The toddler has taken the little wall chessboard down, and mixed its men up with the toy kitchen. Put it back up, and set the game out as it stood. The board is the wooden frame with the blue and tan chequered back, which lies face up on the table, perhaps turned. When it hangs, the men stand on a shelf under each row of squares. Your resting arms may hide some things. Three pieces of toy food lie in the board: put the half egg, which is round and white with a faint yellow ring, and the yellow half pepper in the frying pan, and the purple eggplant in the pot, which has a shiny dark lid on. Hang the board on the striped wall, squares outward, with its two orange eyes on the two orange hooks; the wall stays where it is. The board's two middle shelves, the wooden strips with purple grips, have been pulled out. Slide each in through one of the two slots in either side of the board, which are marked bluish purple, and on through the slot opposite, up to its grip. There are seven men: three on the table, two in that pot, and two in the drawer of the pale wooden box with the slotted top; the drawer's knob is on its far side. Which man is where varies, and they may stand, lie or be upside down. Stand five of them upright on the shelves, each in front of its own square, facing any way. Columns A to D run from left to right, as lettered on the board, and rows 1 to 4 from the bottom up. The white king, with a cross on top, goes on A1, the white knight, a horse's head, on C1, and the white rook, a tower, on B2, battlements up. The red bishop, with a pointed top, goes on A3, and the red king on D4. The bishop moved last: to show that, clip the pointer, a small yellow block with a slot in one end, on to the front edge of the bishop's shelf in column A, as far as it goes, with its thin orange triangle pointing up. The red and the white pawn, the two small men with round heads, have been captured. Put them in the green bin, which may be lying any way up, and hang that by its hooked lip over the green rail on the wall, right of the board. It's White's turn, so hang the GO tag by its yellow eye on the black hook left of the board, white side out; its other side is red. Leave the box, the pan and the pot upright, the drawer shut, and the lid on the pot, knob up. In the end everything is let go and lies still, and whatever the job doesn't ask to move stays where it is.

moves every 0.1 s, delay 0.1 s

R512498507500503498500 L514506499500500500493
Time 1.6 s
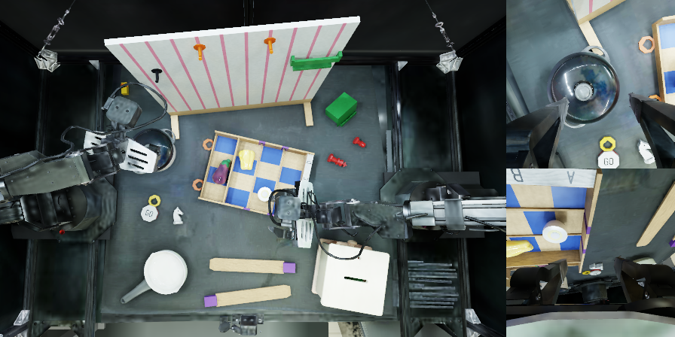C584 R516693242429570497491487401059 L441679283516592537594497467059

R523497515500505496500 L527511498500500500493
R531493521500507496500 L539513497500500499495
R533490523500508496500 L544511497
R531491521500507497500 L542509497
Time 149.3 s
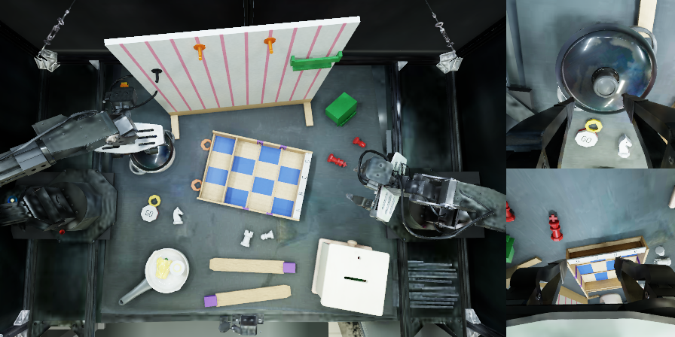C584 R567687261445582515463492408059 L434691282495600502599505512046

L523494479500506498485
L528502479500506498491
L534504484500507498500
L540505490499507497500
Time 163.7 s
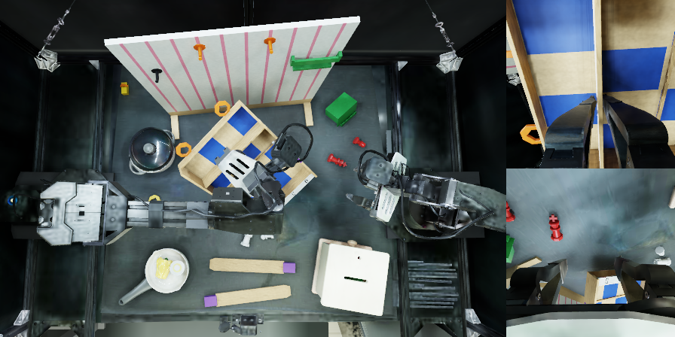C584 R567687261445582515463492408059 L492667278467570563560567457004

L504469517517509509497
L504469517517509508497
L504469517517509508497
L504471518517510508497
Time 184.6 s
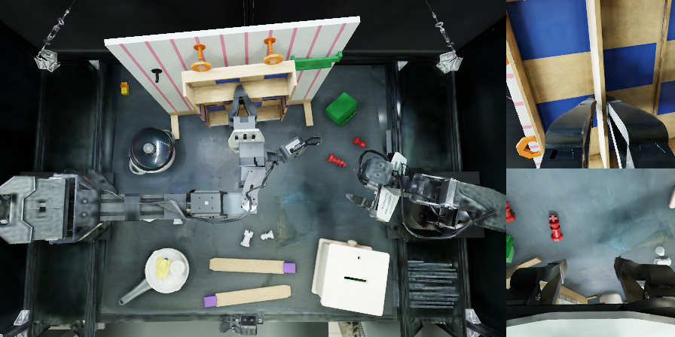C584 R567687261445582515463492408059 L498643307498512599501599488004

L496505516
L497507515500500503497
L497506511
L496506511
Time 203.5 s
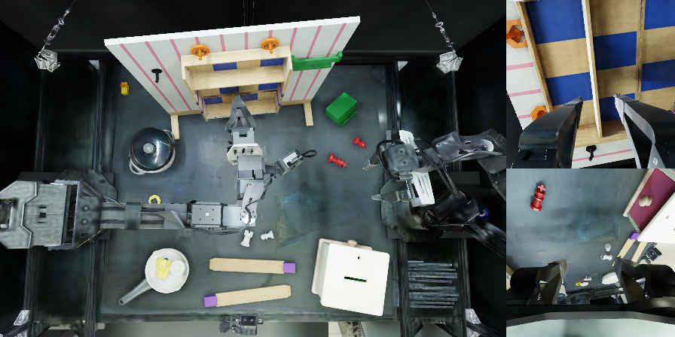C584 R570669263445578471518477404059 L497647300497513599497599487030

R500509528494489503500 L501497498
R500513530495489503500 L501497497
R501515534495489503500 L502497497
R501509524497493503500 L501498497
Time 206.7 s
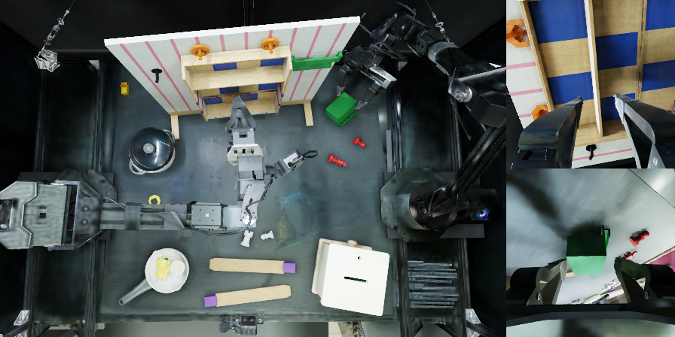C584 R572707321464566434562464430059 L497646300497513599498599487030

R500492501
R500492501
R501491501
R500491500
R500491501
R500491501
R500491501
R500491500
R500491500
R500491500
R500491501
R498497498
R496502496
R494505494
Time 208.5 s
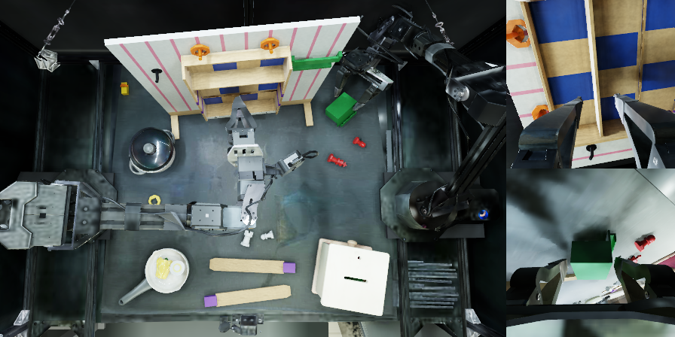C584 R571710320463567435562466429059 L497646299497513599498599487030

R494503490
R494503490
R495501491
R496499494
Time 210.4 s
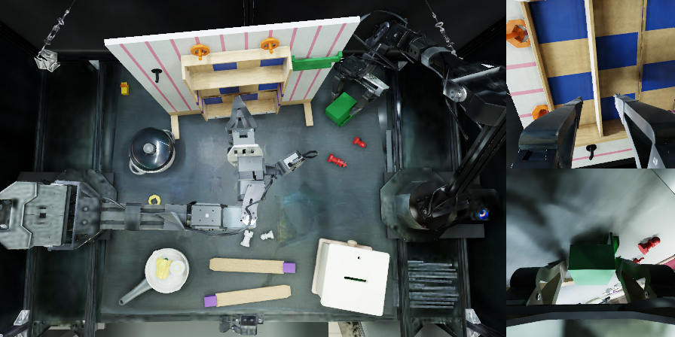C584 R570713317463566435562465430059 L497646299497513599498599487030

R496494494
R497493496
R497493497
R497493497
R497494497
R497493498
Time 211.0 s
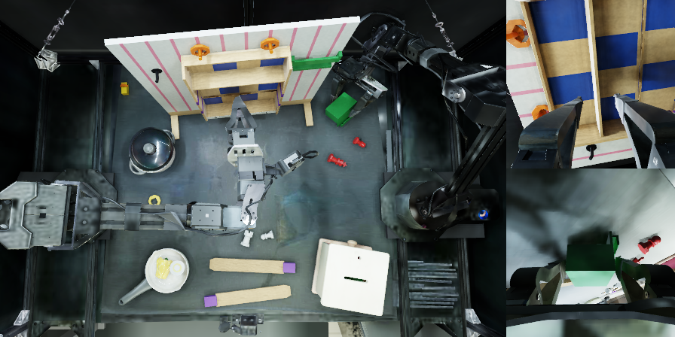C584 R569713316463566434562465430059 L497646299497513599498599487030

R498494498
R498494498
R499493498
R498493499
R498493499
R498493499
R498493498502499501460
R498493499502499501460
R498495499501499501460
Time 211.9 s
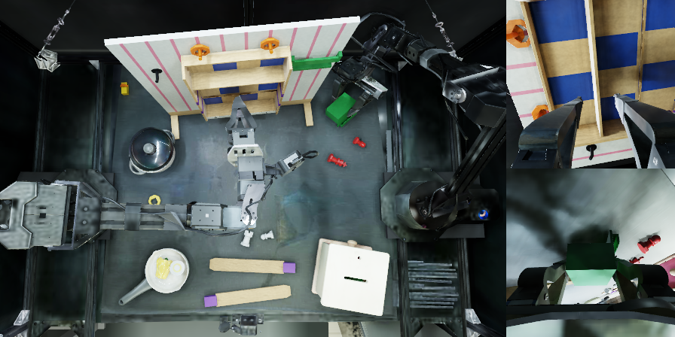C584 R569713316464566434563465430048 L497646299497513599498599487030

R499495499501500501460
R499496499501500500460
R499496500
R499496500
R499495500
R499496499
R499496500
R499495500
R499495499
R498495499
R499495500
R499496500
R499495499
R499495499
R499496499
R499495500
R499496500
R499495500
R499496500
R497484493 L493500488500503500500
R495472487 L486501474500506500500
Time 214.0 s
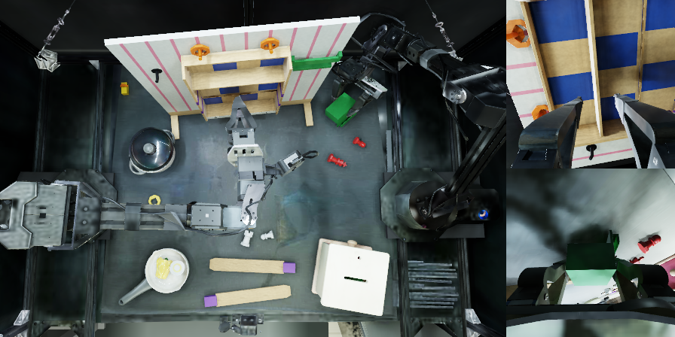C584 R569712315464566435563466430048 L497647299497513599497599487030

R495475488 L487499476500506500500
R496476485502500498490 L485498473500507499500
R499476480503500496490 L480500472499506499500
R500473478505500495490 L478500470499507499500
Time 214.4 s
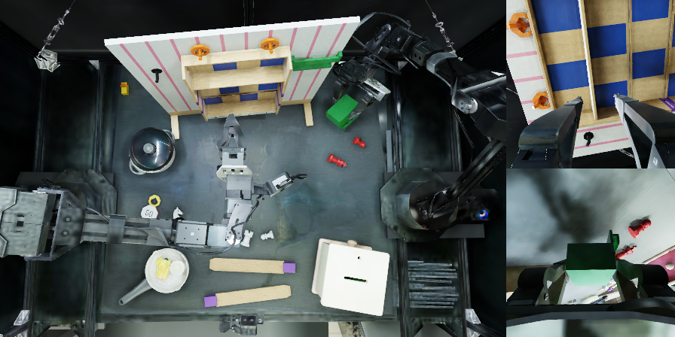C584 R568704310465568436562466430048 L492647289505513599496599487030

R502478477507500492490 L478500464499508499500
R503484477509500490490 L478501464500509500500
R504487478510500489490 L478501467500508500500
R504489480510500489490 L478502467500508500500
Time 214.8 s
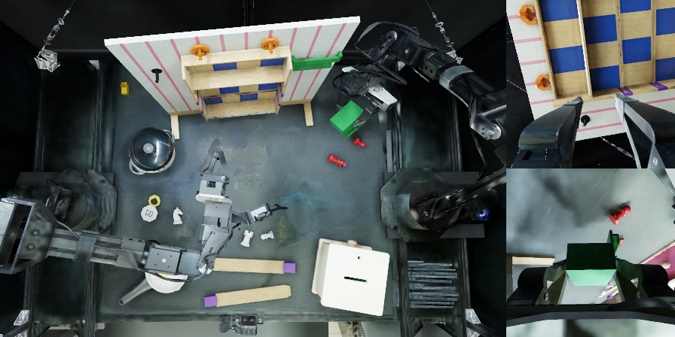C584 R569698303473578443558466426048 L486647276516513598495599488030

R503491481510500488490 L477503466500508500500
R503492482510500488490 L477503467499507500500
R502493483510500488490 L477504466499507500500
R501494485510500488490 L477503466500508500500
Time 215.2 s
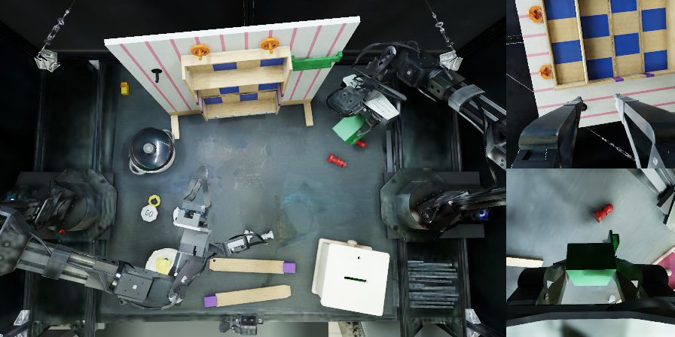C584 R570694297485587453553467422048 L479647264526513596495599488030

R500495486510500489490 L479504468500508501500
R498496486512500487490 L480504469500508501500
R497496485513500485490 L479504470500507500500
R493497485514499483490 L485504481500504500500
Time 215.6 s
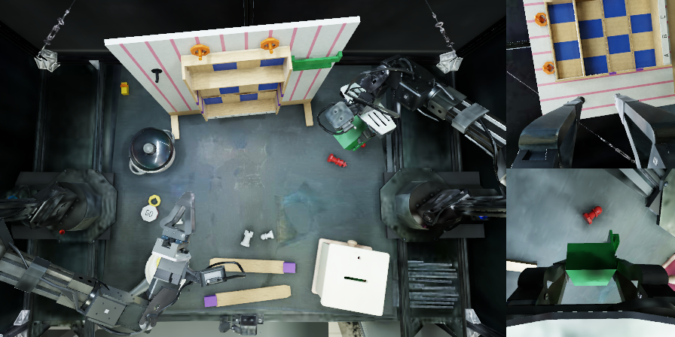C584 R569693292499594466547470417048 L473648252536513592494599488030

R491498487515499483490 L492503492
R488499491515499483490 L496503501
R485499493515499483490 L497503503
R480500495515499483490 L497503503
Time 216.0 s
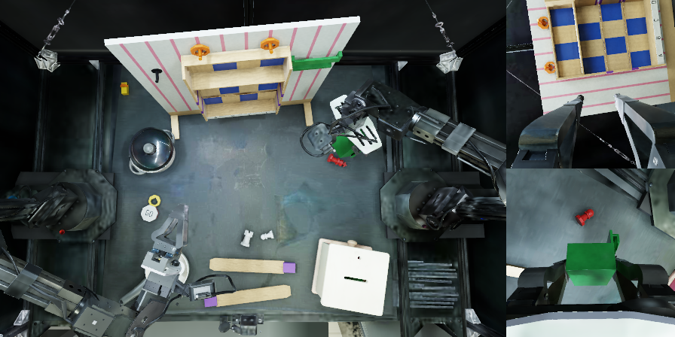C584 R566692287520597483540476412048 L472648249538513592493599488030

R477503497515499483490 L498503503
R473506498515499483490 L498503503
R471506499515500483490 L498502502
R467508499515500482490 L498502502
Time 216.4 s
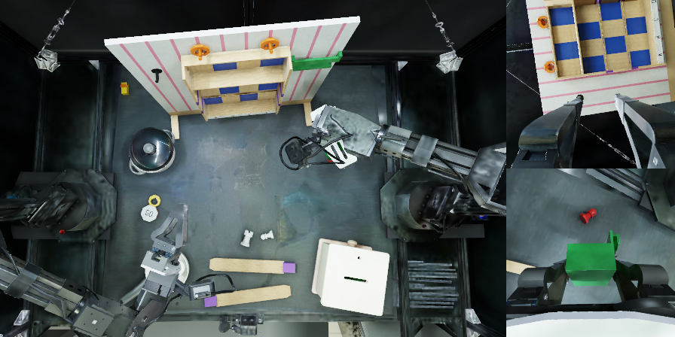C584 R558693285539592499536484408048 L472648249538513592493599488030

R464508499515500482490 L499502502
R464509500514499484490 L499501502
R468508500512499488490 L499501502
R474507501510500490490 L499501502
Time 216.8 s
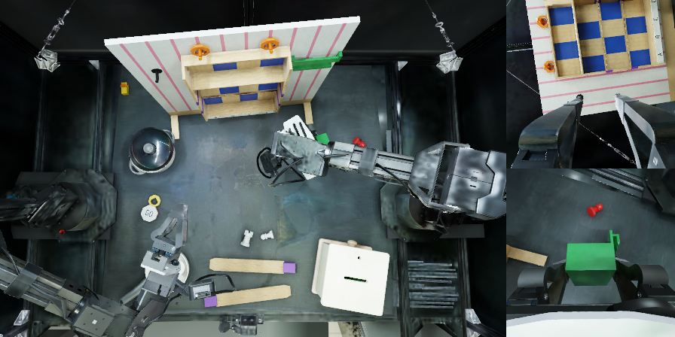C584 R546697284556581513534492406048 L471648249538513592493599488030

R480505502508500493490 L499501502
R483504502506500494490 L499501502
R485503502505500496490 L499501502
R487503502505500497490 L499501502
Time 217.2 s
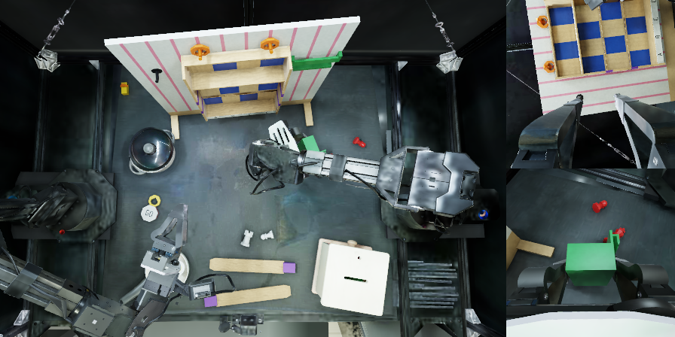C584 R541699284563575519533495406048 L471648249538513592493599488030

R489502501504500498490 L499501502
R490501501504500498490 L499501502
R491501501504500498490 L499501502
R490501501504500498490
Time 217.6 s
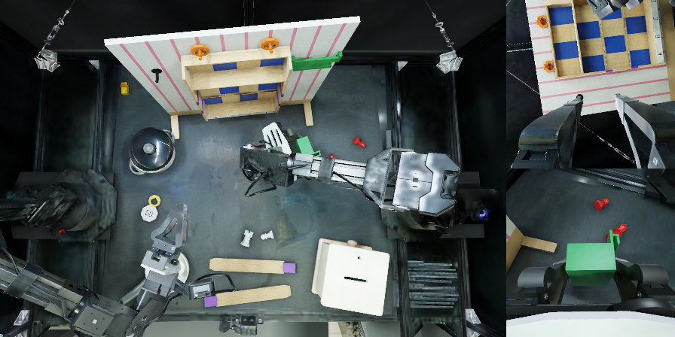C584 R538700284565573521533497406048 L471648249538513592493599489030

R491502501504500498490
R493500502503500499490
R496499501
R497498501
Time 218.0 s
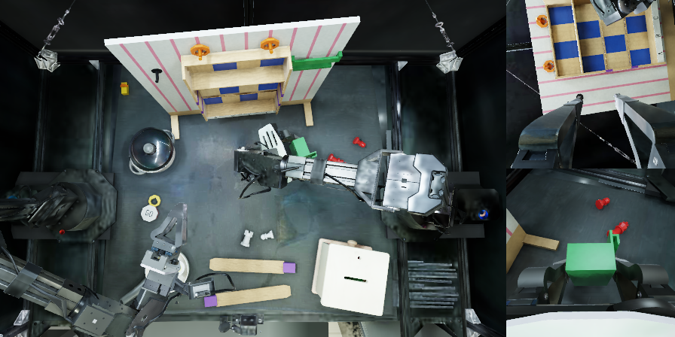C584 R537701284567571522533498405048 L471648249537513592493599489030

R497498502
R497499501
R497499501
R498499502
R497499501
R497499501
R497499502
R498499501
R497498502
R497498501
R497505501
R496510501
R496512500
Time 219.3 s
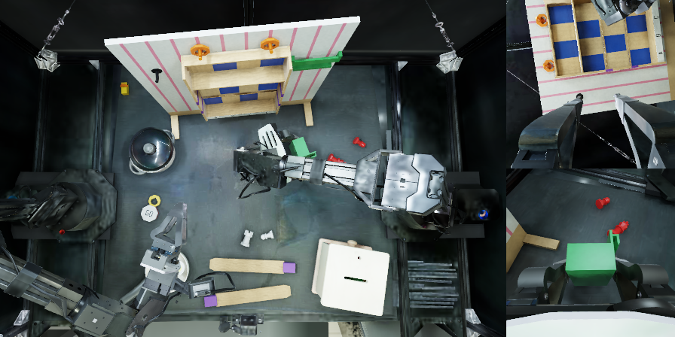C584 R536702284567571522532499405048 L471648250537513592493599489030

R497509501
R498507500
R499507500
R499508500
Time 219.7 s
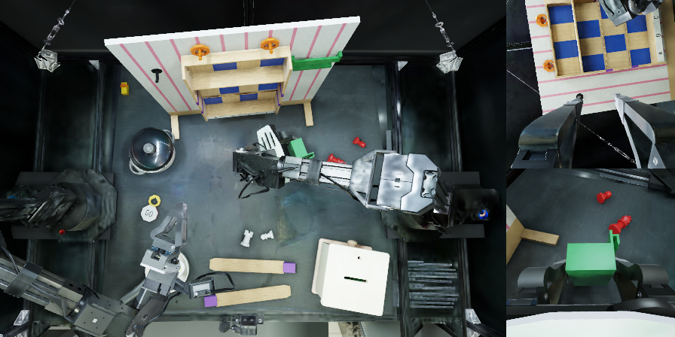C584 R536705284567571522533499405048 L471648250537513592493599489030

R500509500
R500509500
R500506500
R501503500
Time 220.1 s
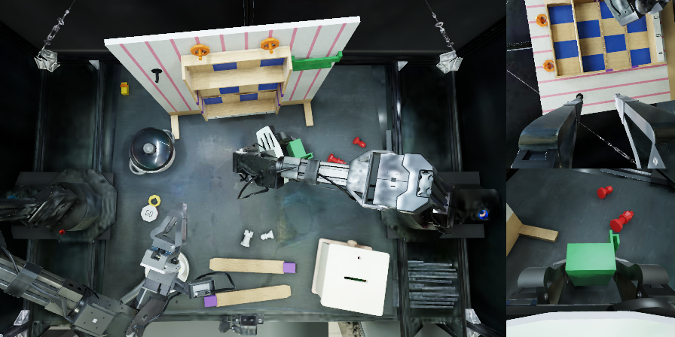C584 R535707284566571522533499405048 L471648250537513592493599489030

hold
hold
hold
hold
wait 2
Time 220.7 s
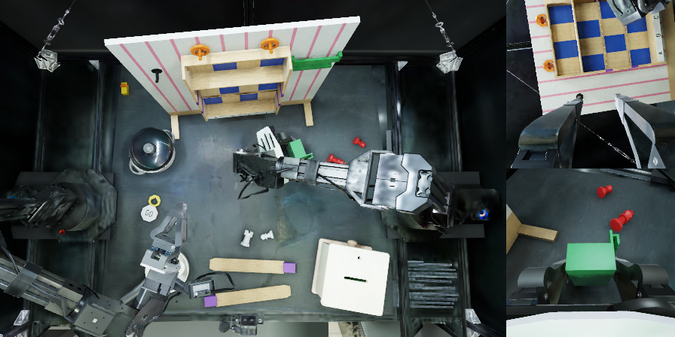C584 R536708284567571523533500405048 L471648250537513592493599489030

hold
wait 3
R500500500500499500514
R499501500500499500511
R500500500500499500510
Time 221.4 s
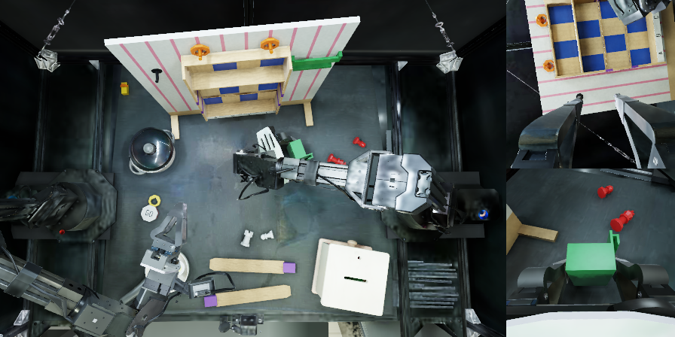C584 R536708284567571523533500406056 L471648250537513592493599489030

hold
hold
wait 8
R495486498
R490474496
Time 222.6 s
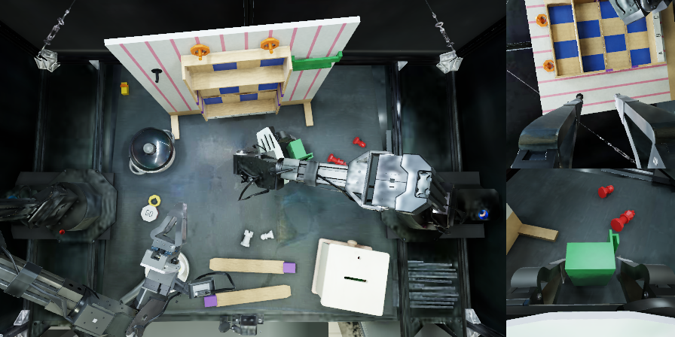C584 R536707284567570524533500406058 L471648250537513592493599489030

R488461495500500503500
R488454495499500506500
R499449496496500513500
R510448497493499519500
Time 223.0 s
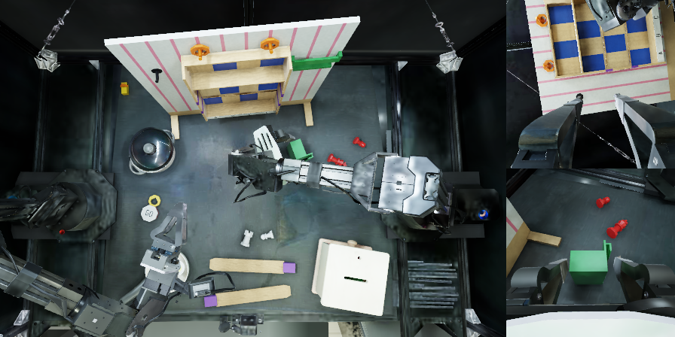C584 R533695282564573523534499406058 L471648250537513592493599489030

R517453497492499522500
R520461498492500522500
R518468496492501521464
R516471493491500521464
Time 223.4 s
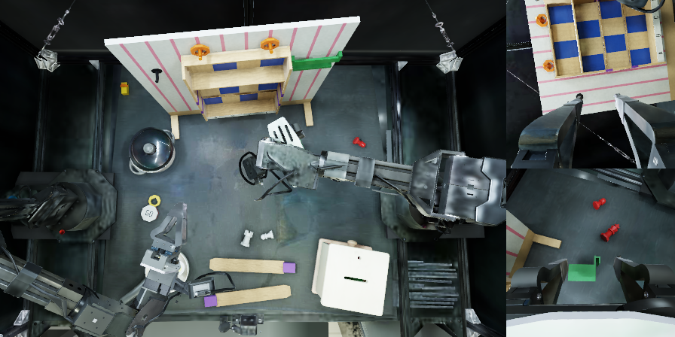C584 R539680281543589516536499407046 L471648250537513592493599489030

R513475492491500521477
R511477492491500521494
R507481492491500521500
R505484492491500521500
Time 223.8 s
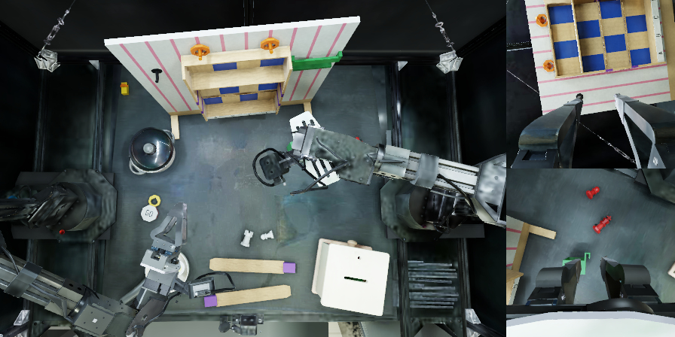C584 R544671277520598506538498408023 L471648250537513592493599489030

R502487492491500521500
R500490493490500521500
R498494495490500521500
R496497497490501521500
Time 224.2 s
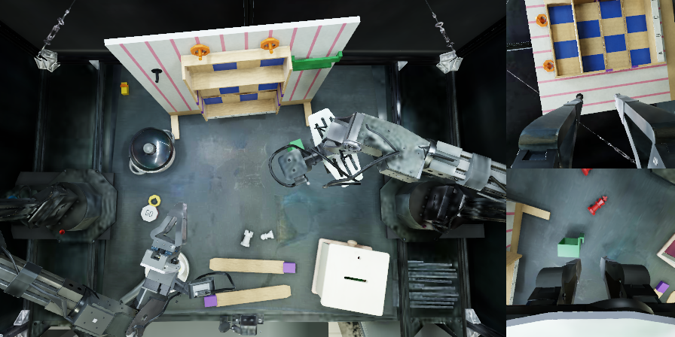C584 R544667275495600495541498409023 L471648250537513592493599489030

R494501499491501521500
R492504501490501521500
R491509504490501520500
R490512507490501520500
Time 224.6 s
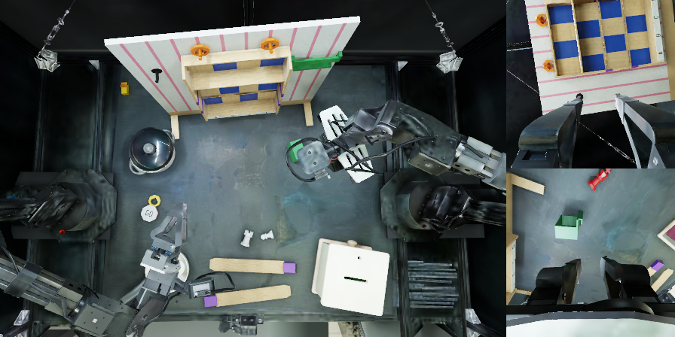C584 R543668274471594484543498410023 L471648250537513592493599489030

R490517510490502521500
R490520513489502521500
R491526516489502521500
R493531519488503520500
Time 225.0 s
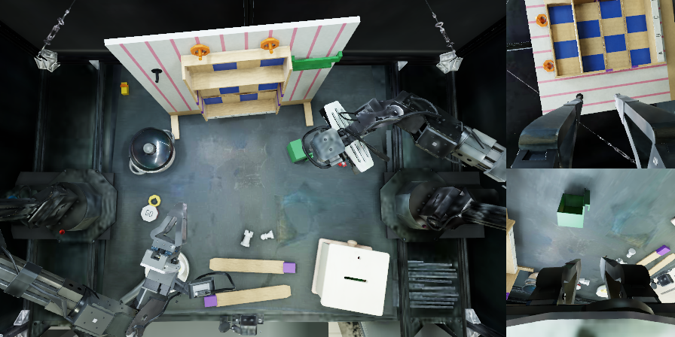C584 R540674277449582474547501411023 L471648250537513592493599489030

R495536522488503519500
R496537523488503518500
R498530518490504512500
R500530517490504510500
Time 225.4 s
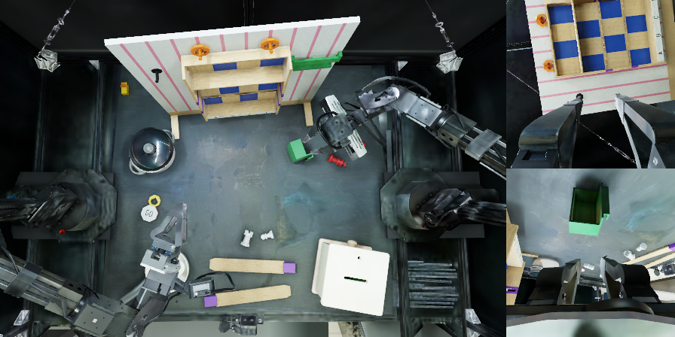C584 R539685285433566467546503411023 L471648250537513592493599489030

R500531516491502510500
R501531516491502510500
R502527514492503508500
R501517508494503505500
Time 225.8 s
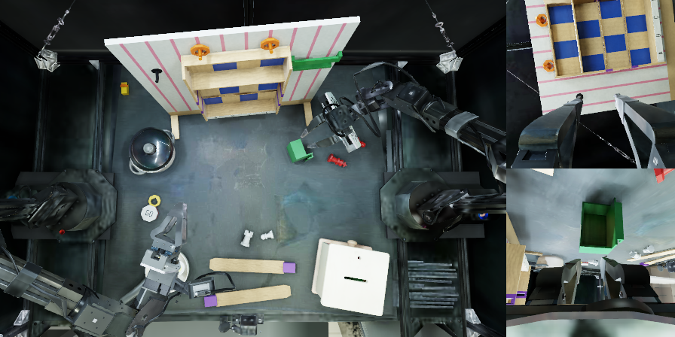C584 R540694289426556463547503412023 L471648250537513592493599489030

R501515506495503503500
R502515506495502503500
R502515506495502503500
R502513506495502503500
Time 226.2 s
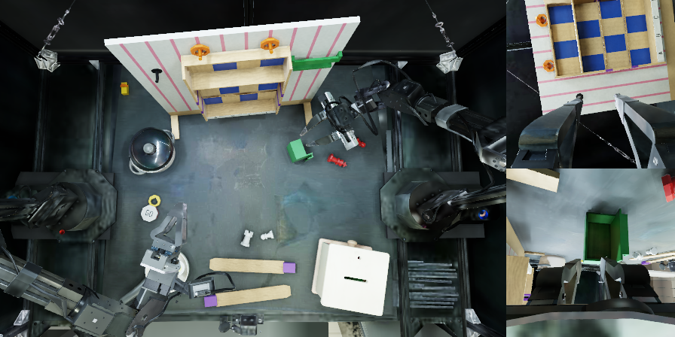C584 R540698291423552462546503412023 L471648250537513592493599489030

R502512505496502502500
R502511505496502502500
R502511506496502502500
R501511506496502502500
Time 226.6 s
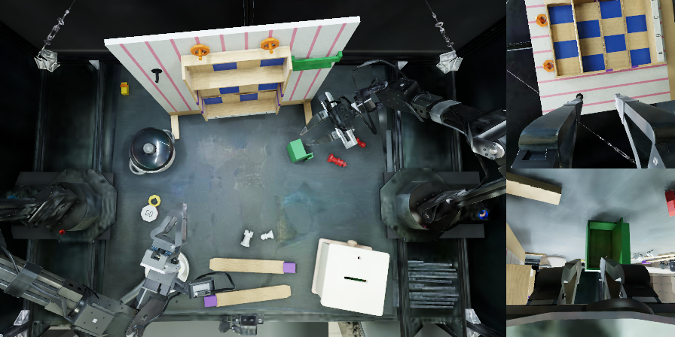C584 R540701292422549461547503412023 L471648250537513592493599489030

R501508505497502502500
R500504505497502501500
R500503504498502500500
R499502504
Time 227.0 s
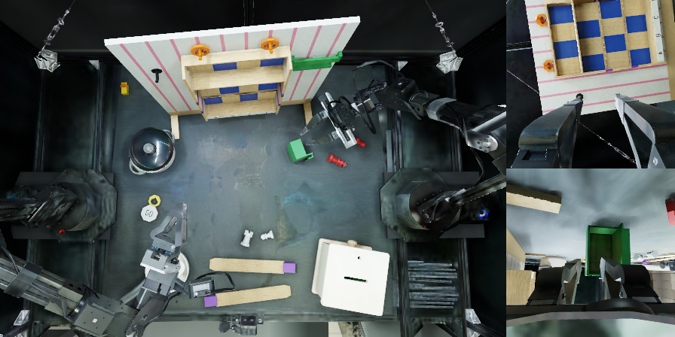C584 R541702292422548460547502412023 L471648250537513592493599489030

R499502504
R499502504
R500502504
R500503504498502500500
R500502503
R500501503
R500501504
R500501503
R500502503
R500502503
R500502503
R500501504
R500502503
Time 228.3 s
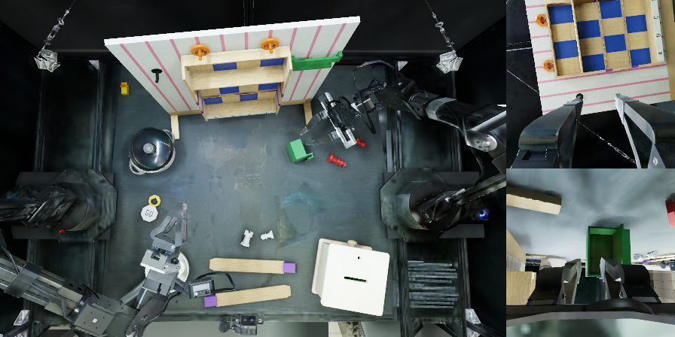C584 R541703292422548460546502411023 L471648250537513592493599489030

R500500503
R500500502
R499500502
R500500502
R500501502
R499500503
R500500502
R500500502
R500500502
hold
hold
hold
R500500502
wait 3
R495503499499505501500
R492507496498510501500
R489510492499509500500
